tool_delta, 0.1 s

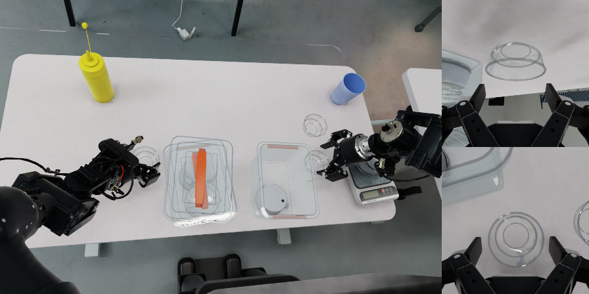R 451 794 280, -25 97 7, 27 0 96, 87. L -74 796 266, 42 70 57, -81 1 59, 87. Camera 851, 16 92 35, 99 -17 0

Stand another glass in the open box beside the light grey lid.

R501500505500500500501 L500500500500500500501
